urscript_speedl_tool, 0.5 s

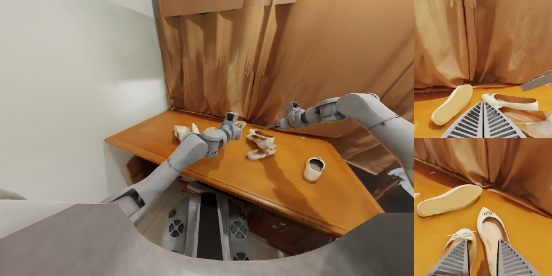R 425 349 678, -14 63 76, 98 1 18, 43. L 203 307 609, 55 20 81, 83 0 -56, 0. Base. Camera 635, 2 55 84, 100 -3 0

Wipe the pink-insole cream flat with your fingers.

speedl(in_tool([-0.032, 0.132, 0.005, -0.09, -0.06, 0.06]), a=5) # right
rq_move(162) # right
speedl(in_tool([0.000, 0.000, 0.000, 0.00, 0.00, 0.00]), a=5) # left
rq_move(255) # left
set_base([0.000, 0.000, 0.000])
